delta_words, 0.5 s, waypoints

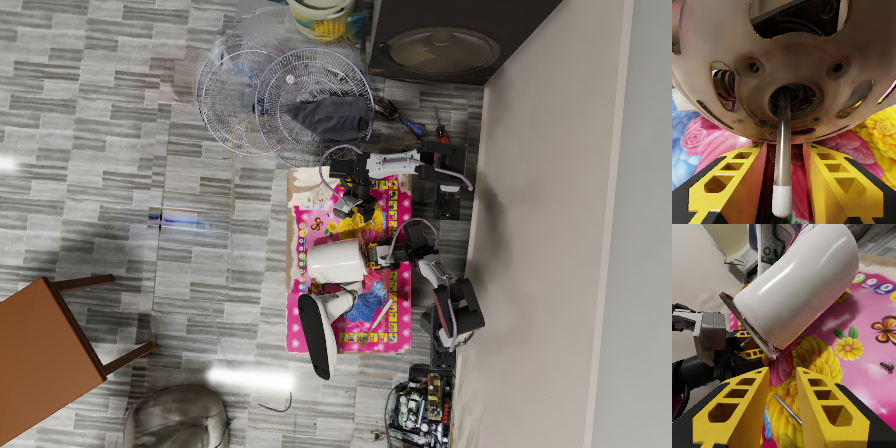R 66 1448 67, -9 52 -85, -79 49 37, 25. L 113 1517 -42, -84 53 -11, -13 1 99, 35. Camera 1529, 0 100 4, 100 0 0

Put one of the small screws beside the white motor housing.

R right 1 up 5 near 3 tipnear 2 open 1 L right 3 down 1 near 4 cw 1 tipright 2 close 1
